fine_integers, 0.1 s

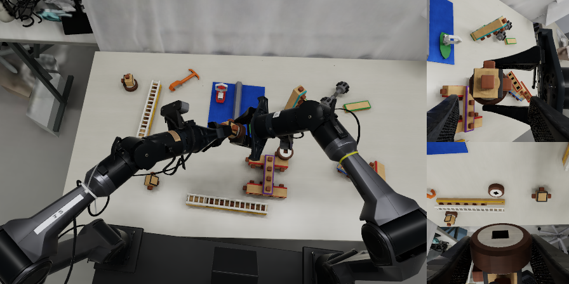R 296 -6 254, 11 67 -74, -99 8 -8, 51. L 268 48 299, 52 -66 -53, -10 -67 73, 63. Camera -38 35 950, 39 3 -92, 11 -99 2
29648,-600,25405,-17187,17996,5840,5070,26824,4751,29894,22099,1640,6838,6259

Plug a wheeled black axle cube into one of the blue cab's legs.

29634,-612,25404,-17221,17980,5844,1039,27264,4229,29495,22067,1607,6861,6300
